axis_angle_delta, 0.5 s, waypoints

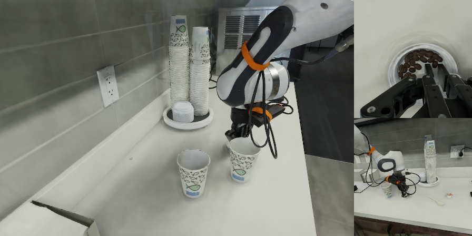R 557 -20 20, 0 -1 -100, 3 100 -1, 11. Camera 222 535 475, 68 -56 -47, -65 -76 -4

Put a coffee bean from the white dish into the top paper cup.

position: -0.1 0.2 0.6; rotation: 0.09 -0.09 0.99 3.4; gripper: 1.1
